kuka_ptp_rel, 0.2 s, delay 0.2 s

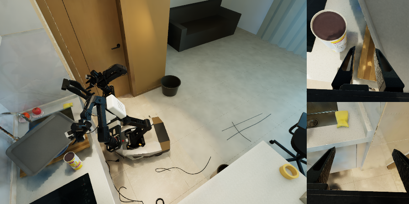R joints 0 0 2 -1 1 0, 139 -330 144, 90 0 -44, 1 -100 1, 93. L joints 68 30 -33 28 -53 3, 203 351 207, 75 19 -63, 38 -91 17, 27. Camera -227 1002 1223, -18 -64 -75, -96 27 0

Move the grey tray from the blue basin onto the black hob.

L: PTP_REL {A1 -0.12, A2 4.64, A3 -1.14, A4 2.53, A5 -3.61, A6 -1.43}
L: GRIP(26.7)
